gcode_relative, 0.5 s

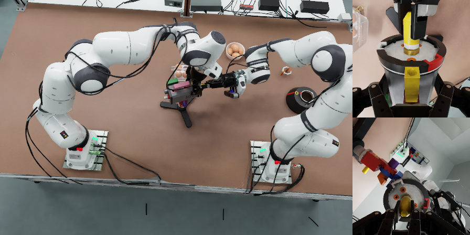R 293 -106 214, -34 94 5, -58 -25 77, 22. L 265 -35 234, -12 25 -96, -93 -37 2, 75. Camera -302 10 1276, 36 1 -93, 6 -100 1

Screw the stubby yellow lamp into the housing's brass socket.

T1 G91 G1 X0.0 Y0.1 Z0.0 A-15.8 B38.4 C-4.2 S0.0
T2 G91 G1 X0.0 Y0.0 Z0.0 A0.0 B0.0 C0.0 S34.5
